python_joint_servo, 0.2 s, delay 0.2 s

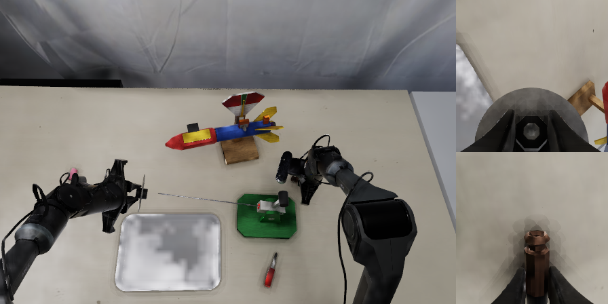R joints 6 120 -69 -4 35 -66, 402 -272 18, 20 -6 -98, 94 -25 21, 17. L joints -6 84 -43 -45 32 -45, 318 184 136, 45 -40 -80, 81 -19 55, 23. Camera -4 -3 926, 48 -5 -88, -2 -100 4
right.servo_j([0.100, 2.098, -1.202, -0.072, 0.602, -1.156])
right.gripper.move(0.017)
left.servo_j([-0.104, 1.469, -0.758, -0.784, 0.561, -0.780])
left.gripper.move(0.023)

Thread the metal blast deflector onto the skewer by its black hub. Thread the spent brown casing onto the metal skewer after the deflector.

right.gripper.move(0.000)
left.servo_j([-0.134, 1.439, -0.779, -0.764, 0.582, -0.847])
left.gripper.move(0.000)
